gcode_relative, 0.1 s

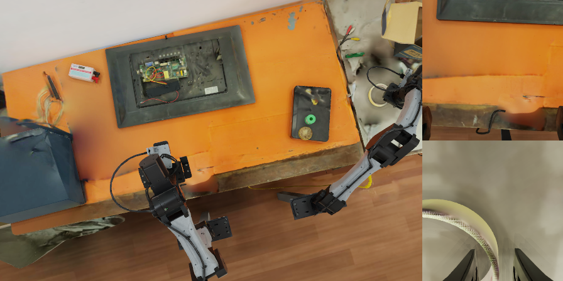R 322 -616 18, 6 -8 -99, -70 -71 2, 29. L 271 278 304, 47 2 -88, 0 -100 -2, 98. Camera 185 155 1408, 11 -3 -99, -25 -97 0

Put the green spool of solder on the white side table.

T1 G91 G1 X0.7 Y3.6 Z23.4 A-0.8 B-0.6 C-0.1 S30.0
